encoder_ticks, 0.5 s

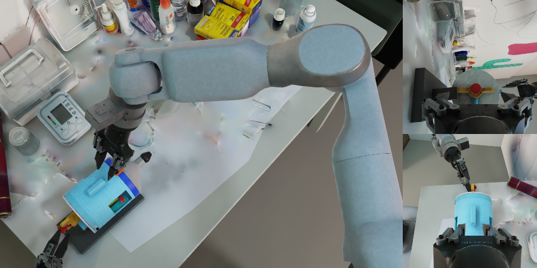R joints 33 64 -84 80 57 -24 -53, 499 18 226, -9 49 -87, 99 13 -3, 34. L joints 35 -30 57 -73 -131 15 60, 470 170 118, 55 -84 3, -9 -2 100, 101. Camera 126 24 1280, 28 -21 -94, -59 -81 0
2425,2776,1091,2961,2693,1773,1443,34,2449,1707,2697,1216,557,2219,2726,101

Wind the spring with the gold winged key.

2468,2697,1082,3020,2679,1779,1414,34,2442,1696,2693,1210,550,2218,2706,102
